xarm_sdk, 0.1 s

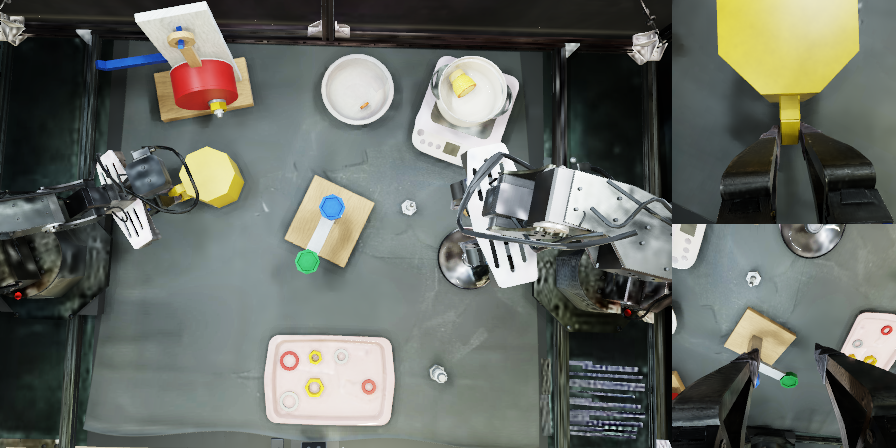R 58 -185 263, 0 4 -100, -98 -22 -1, 42. L 116 259 55, 24 -46 -85, -89 -46 0, 13. Camera 3 -17 860, 9 -1 -100, 3 -100 1
right.set_servo_cartesian([58.2, -185.5, 263.0, -179.5, 2.0, -77.2])
right.set_gripper_position(518)
left.set_servo_cartesian([116.1, 259.2, 55.5, 179.8, -31.4, -62.3])
left.set_gripper_position(165)

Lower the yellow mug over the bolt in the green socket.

right.set_servo_cartesian([58.2, -185.3, 263.1, -179.5, 2.0, -77.2])
right.set_gripper_position(523)
left.set_servo_cartesian([117.8, 257.7, 70.3, 180.0, -31.6, -62.2])
left.set_gripper_position(0)
